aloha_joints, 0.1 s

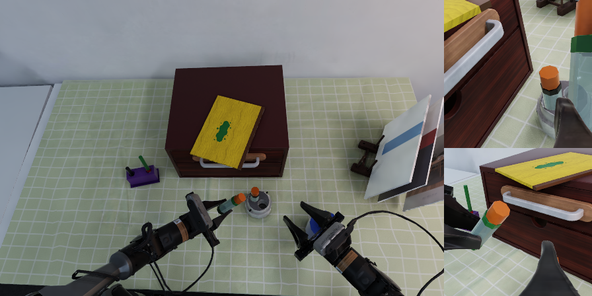R joints 28 47 -10 -30 -32 26, 218 -114 230, 72 68 -14, 68 -73 -7, 49. L joints -33 72 -22 39 -30 -16, 246 61 167, 57 -74 -35, -82 -52 -23, 24. Camera 3 -11 945, 47 10 -88, 7 -99 -8
[-0.583, 1.263, -0.392, 0.686, -0.517, -0.274, 0.24, 0.482, 0.822, -0.176, -0.531, -0.561, 0.462, 0.49]

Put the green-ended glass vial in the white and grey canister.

[-0.538, 1.308, -0.442, 0.880, -0.684, -0.468, 0.00, 0.405, 0.943, -0.217, -0.772, -0.768, 0.698, 0.50]
